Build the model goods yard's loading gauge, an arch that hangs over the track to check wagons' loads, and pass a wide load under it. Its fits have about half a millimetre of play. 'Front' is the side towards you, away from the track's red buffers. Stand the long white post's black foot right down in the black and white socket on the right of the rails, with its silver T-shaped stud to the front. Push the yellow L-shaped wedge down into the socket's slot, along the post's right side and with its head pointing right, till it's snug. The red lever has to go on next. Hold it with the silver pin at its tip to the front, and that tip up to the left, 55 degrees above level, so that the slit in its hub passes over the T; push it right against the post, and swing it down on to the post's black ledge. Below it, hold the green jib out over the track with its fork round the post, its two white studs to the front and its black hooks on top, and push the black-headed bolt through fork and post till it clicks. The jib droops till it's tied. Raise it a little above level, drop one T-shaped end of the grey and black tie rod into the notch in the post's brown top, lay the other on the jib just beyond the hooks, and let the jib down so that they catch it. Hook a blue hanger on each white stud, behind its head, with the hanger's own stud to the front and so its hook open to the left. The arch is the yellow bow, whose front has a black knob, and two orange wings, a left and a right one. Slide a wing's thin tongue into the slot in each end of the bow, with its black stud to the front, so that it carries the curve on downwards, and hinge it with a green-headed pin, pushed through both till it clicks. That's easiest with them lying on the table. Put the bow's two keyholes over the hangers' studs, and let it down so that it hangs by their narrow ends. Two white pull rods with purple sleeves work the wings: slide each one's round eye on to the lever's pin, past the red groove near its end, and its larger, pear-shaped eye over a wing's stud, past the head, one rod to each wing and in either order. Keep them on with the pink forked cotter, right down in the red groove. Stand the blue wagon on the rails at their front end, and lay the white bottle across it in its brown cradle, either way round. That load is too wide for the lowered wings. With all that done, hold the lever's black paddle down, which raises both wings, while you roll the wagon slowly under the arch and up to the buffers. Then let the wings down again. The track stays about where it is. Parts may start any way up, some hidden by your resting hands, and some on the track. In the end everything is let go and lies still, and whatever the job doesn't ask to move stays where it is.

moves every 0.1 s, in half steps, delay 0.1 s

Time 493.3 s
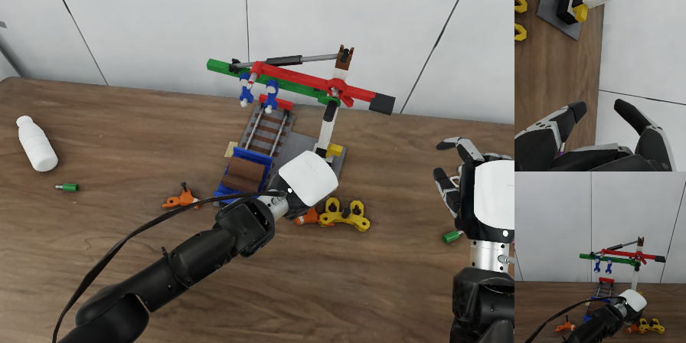C562 R577644329488562577496422562029e571668219 L526685330509600497590493544019e445658271

R492538489482496472500 L502500498500500500505
R496542486482496470500 L502492498
R500544486482498470500 L500486500
R504546483479498469500 L500474500
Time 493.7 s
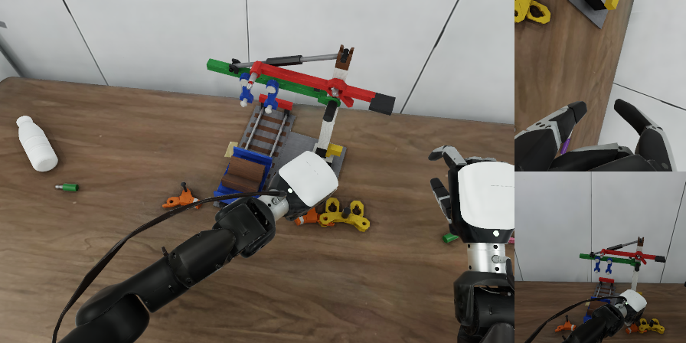C562 R576650328499571570483431570030e575666217 L526685330509600496590494544020e445657271

R505546481479498469500 L498464502
R509542478481498468500 L499458504
R511542478481498468500 L499456504
R517540477479498469500 L495472505
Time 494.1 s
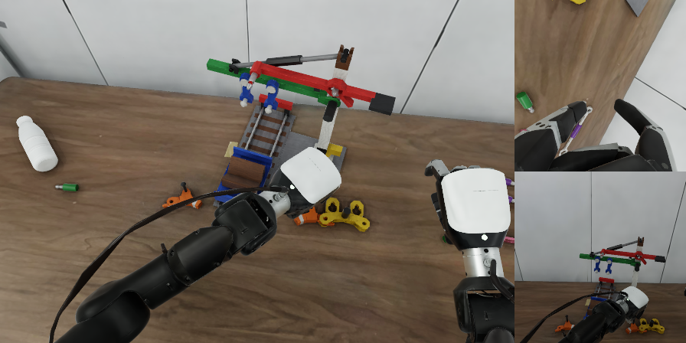C562 R578658325516578561469445578030e579664214 L527680329508600496590494543020e446656273

R519540477479500469500 L495486507
R523536475481502468500 L495498505
R522536473481500468500 L495500505
R526534470481500468500 L496500503
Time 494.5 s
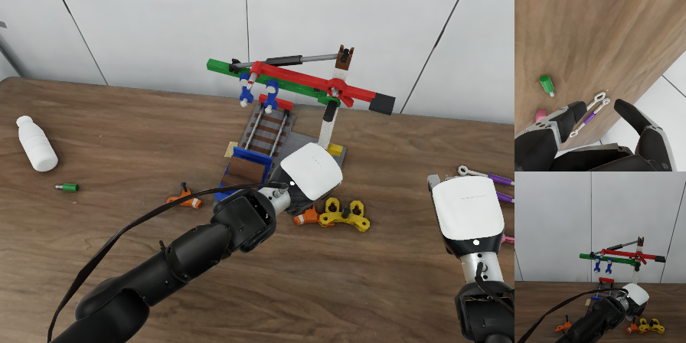C562 R582664321534580550460464584030e584661212 L527677329509600497590493543020e446655273

R530532469481502468500 L496500503
R518520481489500481500 L496500503
R514516484490500485500
R519516481489502481500
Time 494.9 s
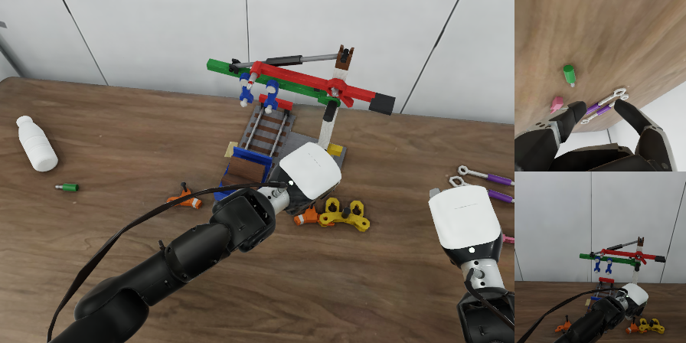C562 R586669317548577542456479587030e588659209 L526677329509600496590494543020e445655274

R521516481489502481500e523480489
R512512486492500487500e519482491
R508512489495500491500
R509512491497500492500
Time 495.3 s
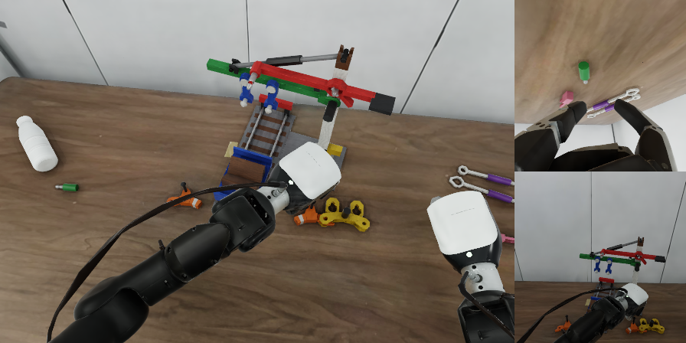C562 R589671314556574538454489588030e590656208 L526677329509600496590494544020e445655274

R509516491497500492500
R509516493495502493500
R509516493495502493500
R509514493497500492500
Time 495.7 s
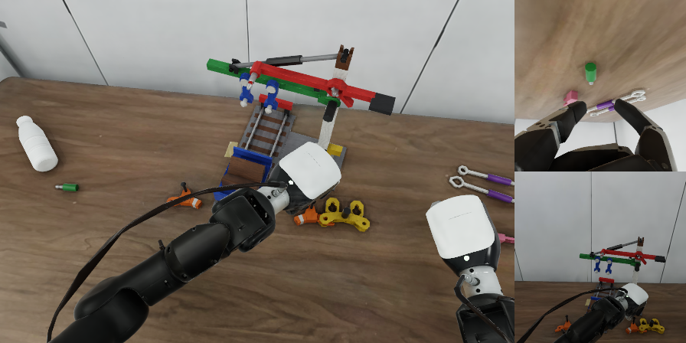C562 R590673313560572536454493589030e591656207 L526677329509600496590494544020e445655274

R505510493
R503506495
hold
hold
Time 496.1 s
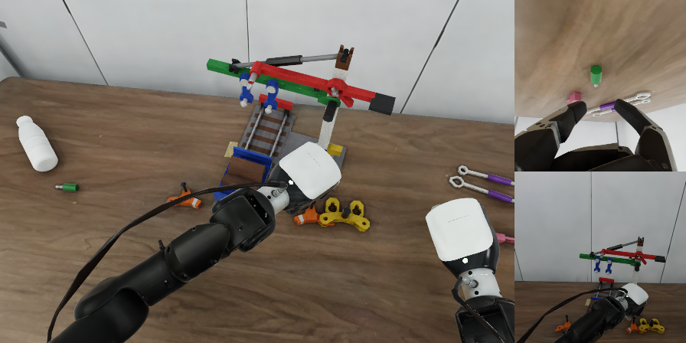C562 R591675312561571535454496589030e591656206 L526677329509600496590494544020e445655274

hold
R504512499500502498500
R506526497
R506536497498502498500
R501542496
R500534498
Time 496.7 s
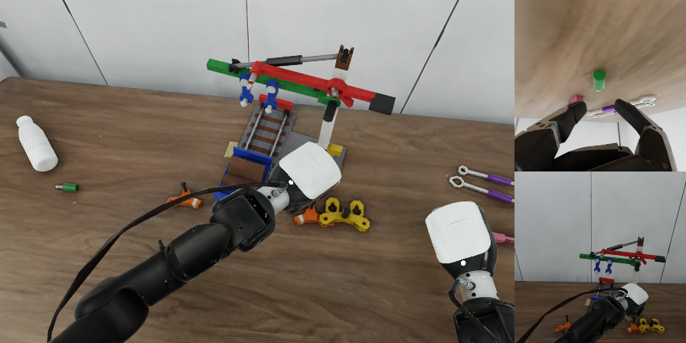C562 R593680312564569534455497589030e590657206 L526677329509600496590494544020e445655274

R498528498
R498522498
R498520498
R498518498
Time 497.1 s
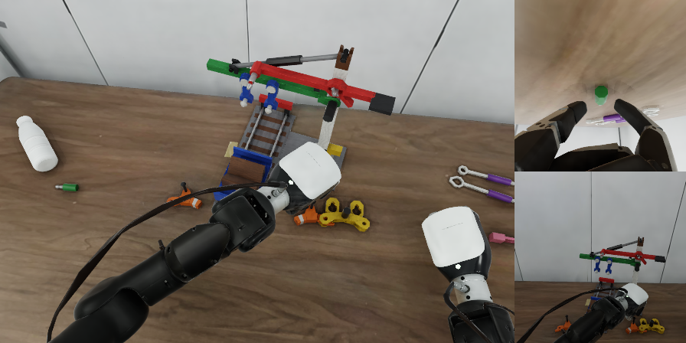C562 R593684312564569534455497589030e588658205 L526677329509600496590494544020e445655274

R498518500
R498516500
R498516500
R498510500500502500485
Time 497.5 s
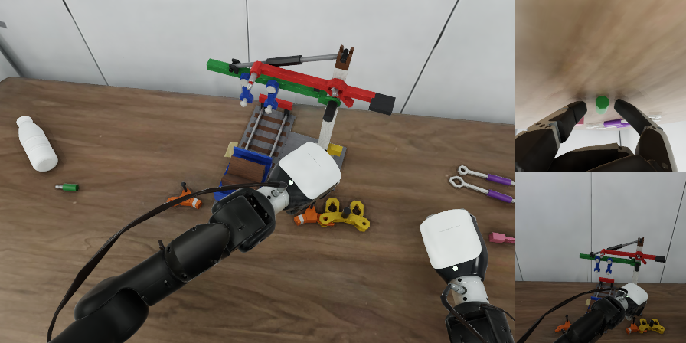C562 R593686312564569534455497589030e588659205 L526677329509600496590494544020e445655274

R496508499498502500485
R496508499498500500480
R498508498498500500486
R498506498498500500493
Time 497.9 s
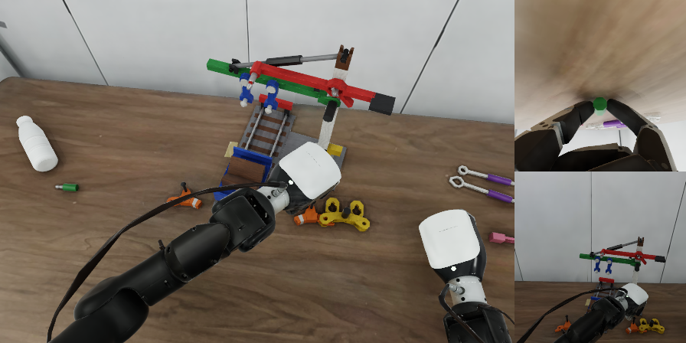C562 R593686312564569534456497590012e587660205 L526677329509600496590494544020e445655274

R498508498498500500493
R498506498498500500493
R500504498
R500494498
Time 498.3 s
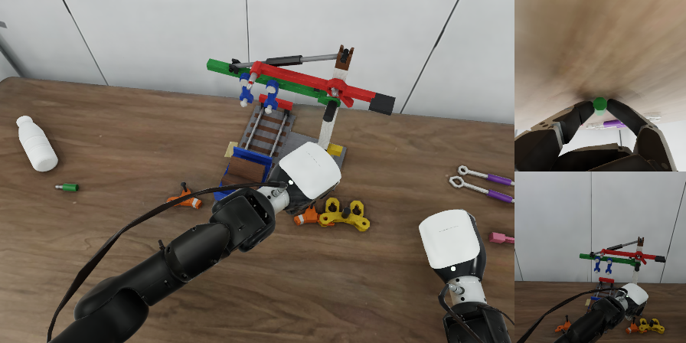C562 R593686312564569534456496590012e587660205 L526677329509600496590494544020e445655274

R500486500
R497468494
R499452490
R499442490
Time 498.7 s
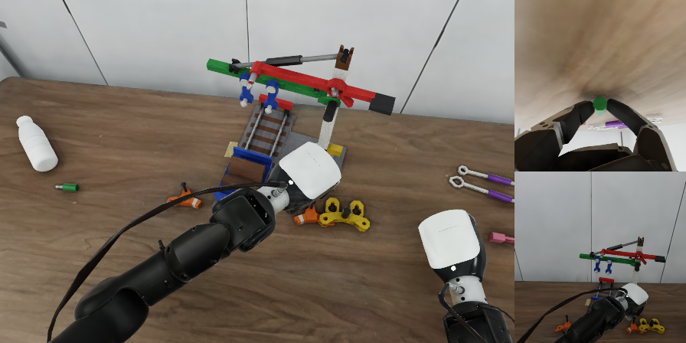C562 R592685311564570532456499590012e588659205 L526677329509600496590494544021e445655274

R502444488
R503462492
R504480497
R502492500
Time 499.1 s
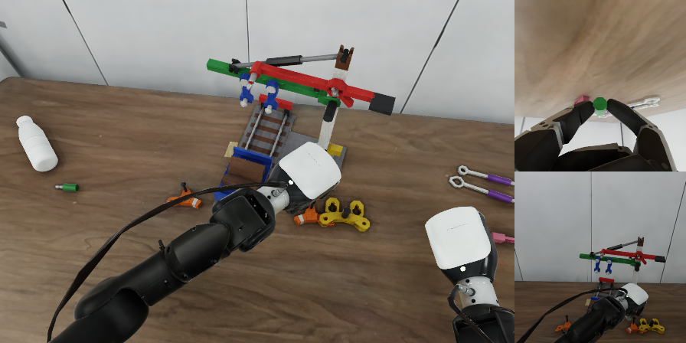C562 R592677309564569533456498590012e591657204 L526677329509600496590494544021e445655274

R502494500
R502492500
R502492500
R502494500
R500496502
hold
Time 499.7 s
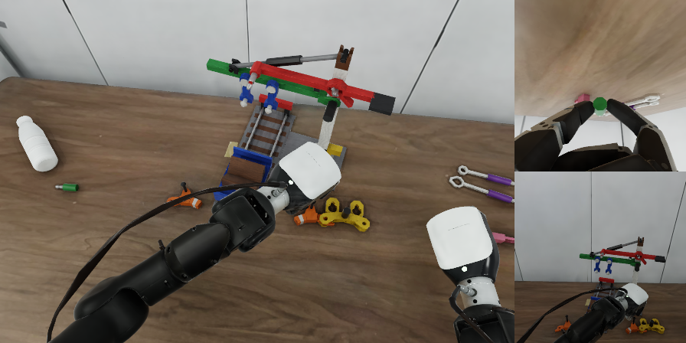C562 R592677309564569533456498590012e591656204 L526677329509600496590494544021e445655274

hold
R486488502495498509493 L486484512499496490500
R475480506490498518493 L471468522497492482500
R469464513492496517493 L451460537499486478500
R468454517493496519493 L443460541501484476500
R472460514492496517493e523472535 L448468534499484478500
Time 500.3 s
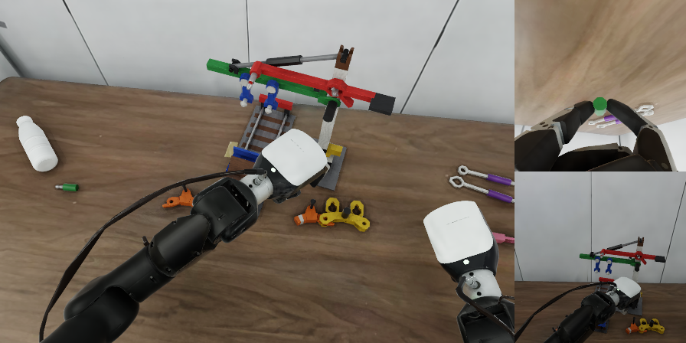C562 R587675309554580528455499589012e593654207 L521671334520598496586484548021e441656274

R474462516494498515493e525468535 L446474530501484480500e473520482
R472466514492498515493 L440474531501484478500e473524478
R470468514490496518493 L440478531501486478500
R470470516493496519493 L432484532503484481500
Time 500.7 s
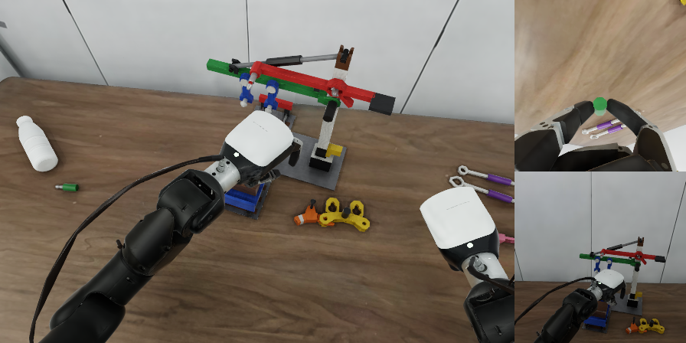C562 R581670311541588522453500588012e596650213 L511664340536593499577471557021e435659271

R472474516493498519493 L430488530505484481500
R472478514490498518493 L429490528503484481500
R472484514490498518493e507480535 L425492525504484483500
R470484516491498520493e507480533 L425490523506484485500
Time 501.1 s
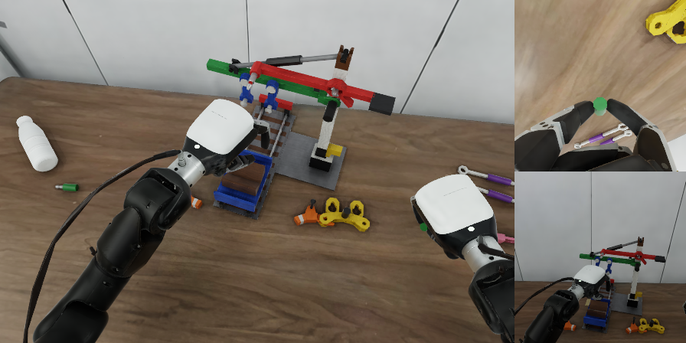C562 R574666312527595516451500587012e597648219 L499660346547588506567460563021e428662268

R474488516489498520493 L423490523506482485500e476520471
R474488516489498520493 L422492519506484487500e478520471
R472490514491500520493 L424490517506484489500
R470490514491498520493 L423490515508484489500
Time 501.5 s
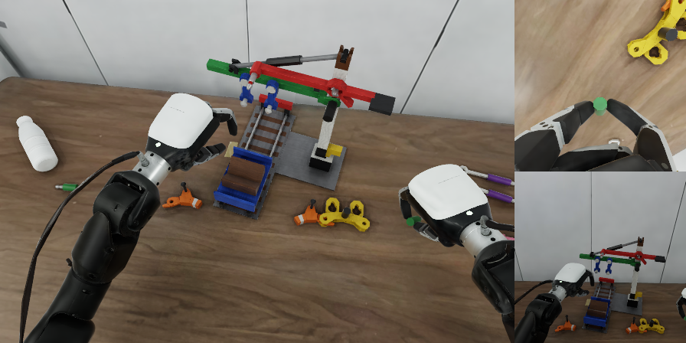C562 R568665314511599507448500586012e597645226 L483656351555582517554450568021e422665263

R468490515489498520493 L423488513508484489500
R472490516489500520493 L423490509508484489500
R470488516489498522493 L423488509509486491500
R470490514489498522493e500484526 L422490505509486493500
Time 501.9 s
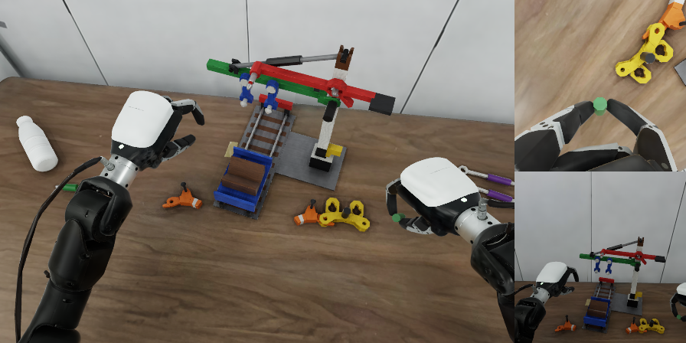C562 R561664316496600498447499585012e595644231 L468653354559575528542441569021e417667258

R470490514489500520493e500484526 L420490504509486495500
R472492514490500518493 L419492502509486493500
R484494512495500511493 L447498500505490495500
R479496511492500513493 L447500498506490497500
